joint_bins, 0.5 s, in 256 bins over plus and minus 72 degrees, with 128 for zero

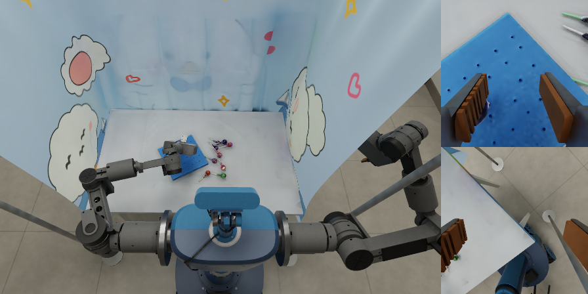R joints 54 19 -100 -70 -121 -100, 300 -494 382, 30 1 -95, -67 -71 -22, 68. L joints 5 65 -100 -54 75 -69, 483 175 102, 54 -10 -83, -19 -98 -1, 36. Camera -174 26 1229, 50 -2 -86, 0 -100 2

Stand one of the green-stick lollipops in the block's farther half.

128 128 128 128 128 128 255 144 175 162 150 146 85 135
